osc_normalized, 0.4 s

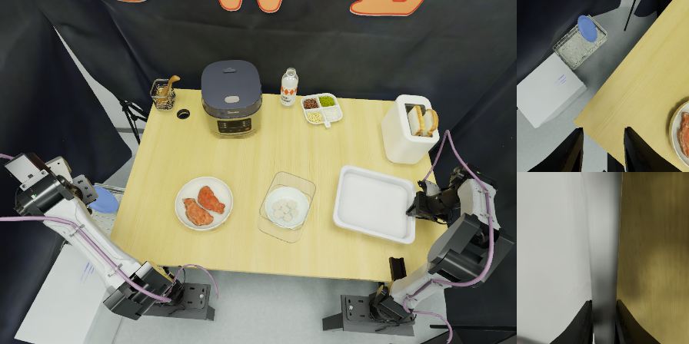R 287 -427 112, 7 28 -96, -19 -94 -29, 15. L 186 532 314, 39 34 -86, 64 -77 -1, 29. Camera -100 49 1009, 49 3 -87, 7 -100 0

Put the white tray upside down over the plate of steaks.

[0.002, -0.001, 0.002, -0.002, -0.001, -0.002, 1.00, 0.000, 0.000, 0.000, 0.000, 0.000, 0.000, 0.34]
